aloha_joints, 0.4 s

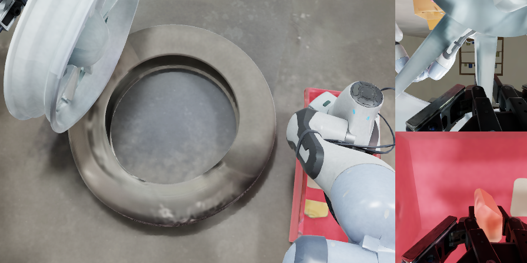R joints 2 29 -7 -113 4 140 -102, 605 -354 61, -3 -2 -100, -100 -9 4, 32. L joints 22 35 -2 -66 -71 62 109, 631 257 483, -18 -96 -19, 98 -19 0, 17. Camera 200 -78 1163, 32 7 -94, 22 -98 0
[0.384, 0.612, -0.033, -1.154, -1.238, 1.087, 1.899, 0.19, 0.037, 0.504, -0.118, -1.965, 0.062, 2.436, -1.782, 0.36]

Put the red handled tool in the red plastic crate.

[0.384, 0.612, -0.033, -1.154, -1.238, 1.087, 1.899, 0.00, 0.022, 0.530, -0.105, -1.947, 0.090, 2.471, -1.790, 0.00]
